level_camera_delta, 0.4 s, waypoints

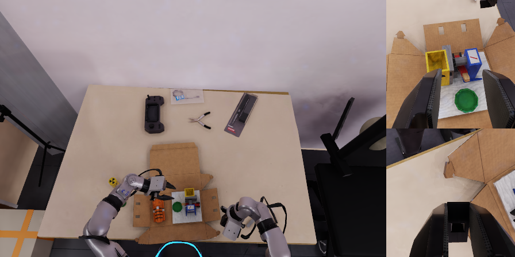R 139 1016 130, -35 91 -24, -88 -24 40, 17. L -65 940 233, 86 50 -11, -12 -2 -99, 35. Camera 1098, 1 87 48, 100 -2 0

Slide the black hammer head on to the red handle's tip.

R464463522479519529484 L500500500500499500502
